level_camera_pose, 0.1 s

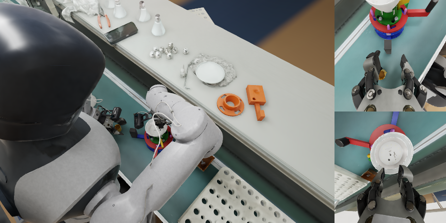R -36 884 461, -2 100 5, -13 -5 99, 36. L -241 955 469, 78 62 -10, -13 0 -99, 51. Camera 1065, 0 85 52, 100 0 0
R491721365498600505487495599036 L440739367578562490487500401051

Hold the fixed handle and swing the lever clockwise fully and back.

R493718362496600508472492595036 L440739367578562490487500401052
